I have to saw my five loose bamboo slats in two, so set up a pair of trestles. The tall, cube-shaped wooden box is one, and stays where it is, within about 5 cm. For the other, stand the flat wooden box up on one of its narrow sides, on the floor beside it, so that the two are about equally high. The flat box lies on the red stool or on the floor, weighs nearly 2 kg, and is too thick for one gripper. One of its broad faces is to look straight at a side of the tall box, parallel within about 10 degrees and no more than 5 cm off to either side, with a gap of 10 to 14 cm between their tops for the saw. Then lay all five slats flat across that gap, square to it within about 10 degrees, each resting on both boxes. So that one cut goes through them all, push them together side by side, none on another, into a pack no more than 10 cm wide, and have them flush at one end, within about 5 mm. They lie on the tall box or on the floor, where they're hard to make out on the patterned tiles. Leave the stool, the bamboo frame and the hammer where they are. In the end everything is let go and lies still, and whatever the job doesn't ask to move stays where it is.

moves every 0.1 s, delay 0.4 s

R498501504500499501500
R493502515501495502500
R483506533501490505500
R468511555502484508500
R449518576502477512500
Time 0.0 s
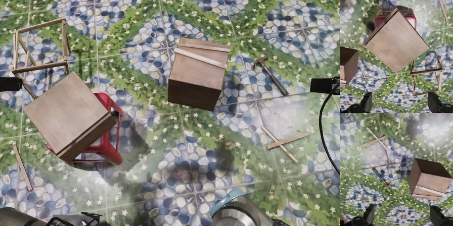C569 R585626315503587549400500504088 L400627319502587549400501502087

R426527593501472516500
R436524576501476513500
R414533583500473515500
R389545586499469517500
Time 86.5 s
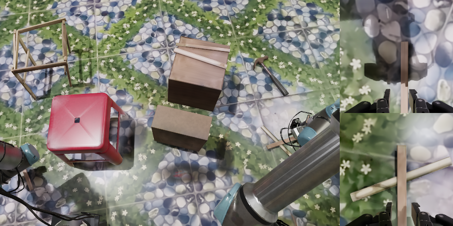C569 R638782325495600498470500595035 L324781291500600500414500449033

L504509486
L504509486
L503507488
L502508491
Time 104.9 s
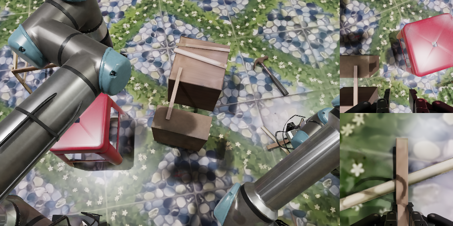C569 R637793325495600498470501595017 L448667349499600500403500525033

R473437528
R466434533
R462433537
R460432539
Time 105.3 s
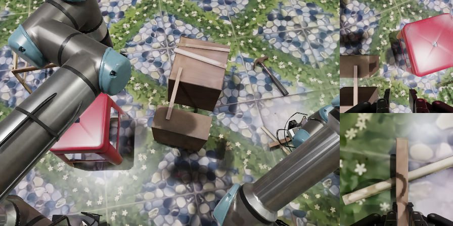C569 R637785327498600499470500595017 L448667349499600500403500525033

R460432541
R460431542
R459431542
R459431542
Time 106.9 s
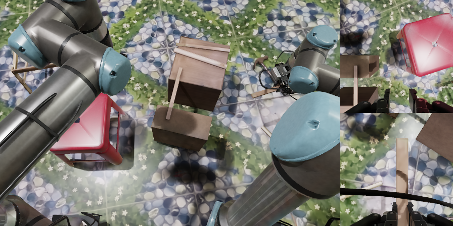C569 R603723363500600500470500595017 L448667349499600500403500525033

hold
hold
R490501503500497500490
R462502509500488500490
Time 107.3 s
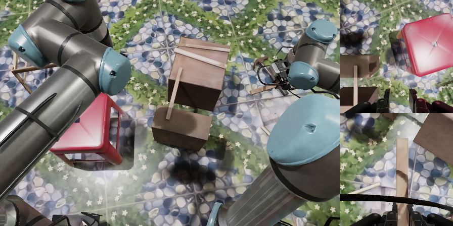C569 R601721364500600500470500595017 L448667349499600500403500525033

R421504515500475500490
R374506518500461500490
R388507514500466500490
R358508508500457500490
R393507503500468500490
R365508494500459500490
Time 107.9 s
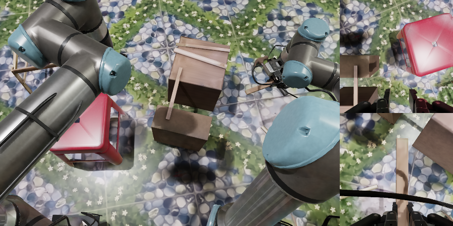C569 R593721366500600500461500592017 L448667349499600500403500525033

R397506493499469500490
R373507483499461500490
R362508472500457499490
R388507474500465499490
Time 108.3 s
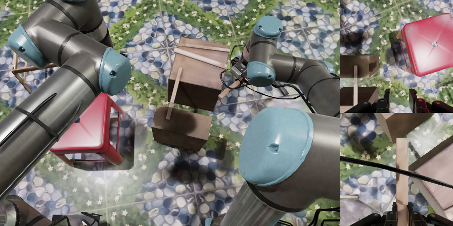C569 R562722369500600500434500575017 L448667349499600500403500525033

R392507469500466499490
R416506473500474500490
R441504480500481500490
R463503487500488500490
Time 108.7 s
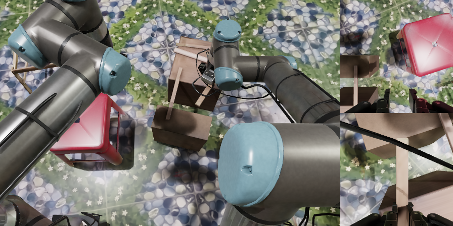C569 R532723366500600500414500551017 L448667349499600500403500525033

R481503493499494500490
R491502496499497500490
R496502498
R499502498
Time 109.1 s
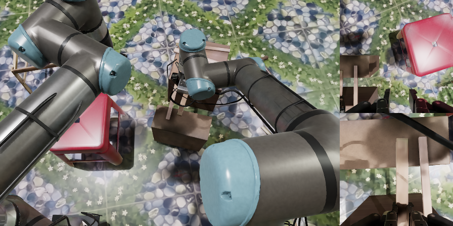C569 R511724360500600500404500529017 L448667349499600500403500525033

R500502499
hold
hold
hold
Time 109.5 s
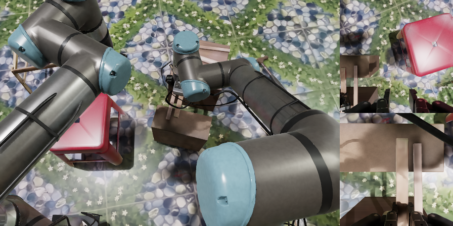C569 R507724359500600500403500526017 L448667349499600500403500525033

hold
hold
hold
R500506501
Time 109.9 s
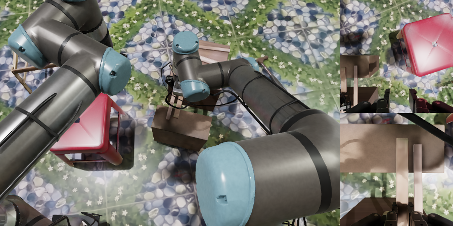C569 R507725359500600499403500525017 L448667349499600500403500525034

R500512501
R499517501
R499520500
R499520499
R499519499
R499514499500500500514
R499510499500500500510
R499506499500500500510
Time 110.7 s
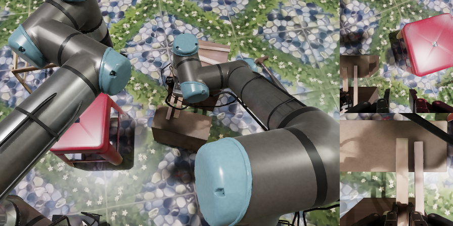C569 R507728359500600500403500525017 L448667349499600500403500525033

R500503498500500500510
R500502498500500500509
R500501498
hold
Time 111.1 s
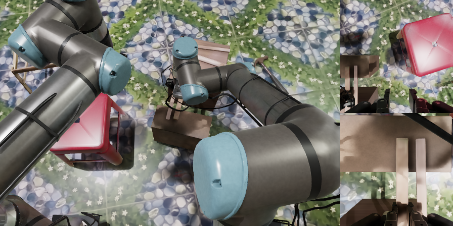C569 R507731359500600500403500526017 L448667349499600500403500525033

hold
hold
hold
hold
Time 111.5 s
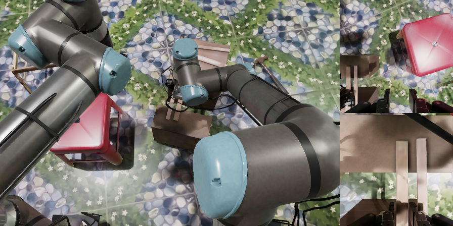C569 R507732359500600500403500526027 L448667349499600500403500525033

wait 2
R500493501
R500487501
R500481501500500500510
R499476501500500500510
R500473501500500500510
R500471501500500500510
R500478501501500500505
R500484501
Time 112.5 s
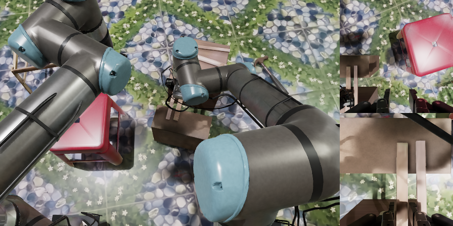C569 R507730359500600499403500526027 L448667349499600500403500525033

R500491501
R500495501
R500497501
hold
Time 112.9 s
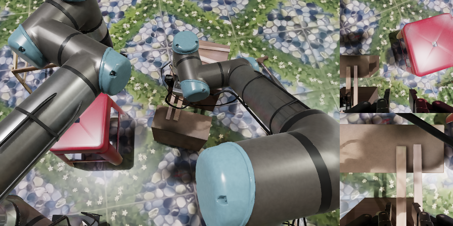C569 R507724359500600499403500526037 L448667349499600500403500525033

R500499502500499500500
R501499504500497500500
R502500508500493500500
R504500513500489500500
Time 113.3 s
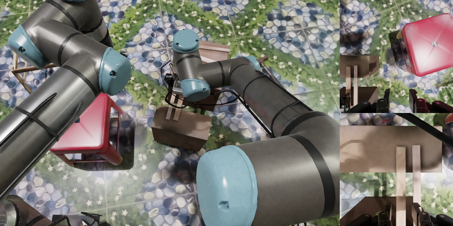C569 R507722359500600500403500526037 L448667349499600500403500525033

R507501518499484500500
R510501523499480500500
R512501528499476500500
R514501532499472500500
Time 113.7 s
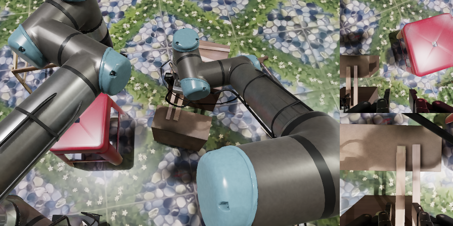C569 R507722360500600500403500523037 L448667349499600500403500525033

R516501536500469500500
R518501539500466500500
R519501541500464500500
R521501542500462500500
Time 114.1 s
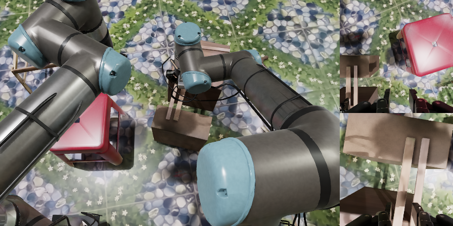C569 R509721365500600500400500507037 L448667349499600500403500525033

R522501543499461500500
R524502543499460500500
R525502542499460500500
R525503541500461500500
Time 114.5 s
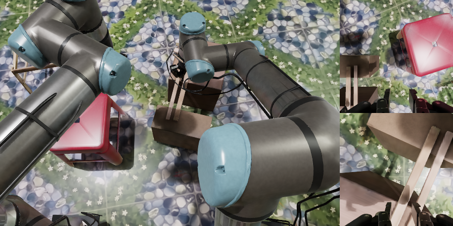C569 R513721374500600500402500480037 L448667349499600500403500525033

R525503540500462500500
R525503538500463500500
R524503535500465500500
R523503532499467500500
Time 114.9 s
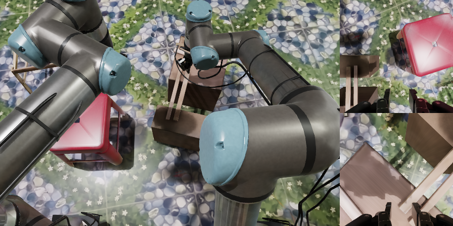C569 R518720385500600500414500449037 L448667349499600500403500525033

R522504529499470500500
R520504525499473500500
R517504521499477500500
R514504517500482500500
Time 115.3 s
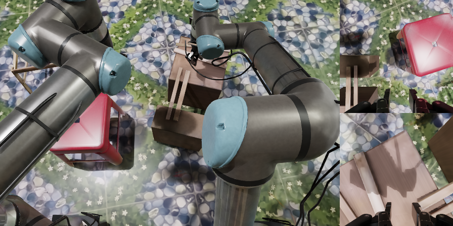C569 R524720394500600500434500425037 L448667349499600500403500525034

R511504512500487500500
R507504507500492500500
R505503504500496500500
R503503502
